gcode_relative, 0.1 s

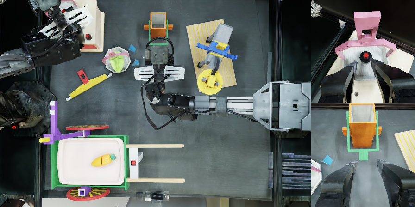R 184 -5 92, 80 -1 -59, 0 -100 2, 31. L 287 291 151, 65 39 -66, 50 -87 -2, 21. Camera -3 0 852, 3 1 -100, 0 -100 -1

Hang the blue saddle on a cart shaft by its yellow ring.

T1 G91 G1 X2.6 Y1.4 Z15.8 A1.8 B1.7 C-1.4 S32.4
T2 G91 G1 X-8.2 Y-11.1 Z9.4 A-0.7 B1.0 C-2.0 S20.8
